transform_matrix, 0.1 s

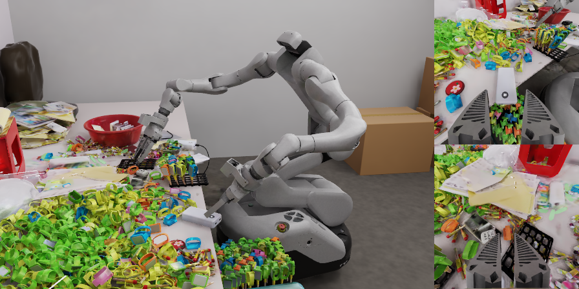R 684 -233 74, 57 18 -81, 30 -95 0, 36. L 502 359 69, 44 -50 -75, -75 -66 1, 99. Camera 972 1692 839, -32 -88 -34, -94 34 0
right matrix: 0.770 0.297 0.565 0.684 0.239 -0.955 0.176 -0.233 0.592 -0.001 -0.806 0.074; gripper: 0.036
left matrix: 0.494 -0.752 0.436 0.502 -0.558 -0.659 -0.504 0.359 0.667 0.006 -0.745 0.069; gripper: 0.099

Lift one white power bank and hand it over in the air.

right matrix: 0.768 0.296 0.567 0.686 0.237 -0.955 0.177 -0.233 0.594 -0.002 -0.804 0.076; gripper: 0.038
left gripper: 0.098
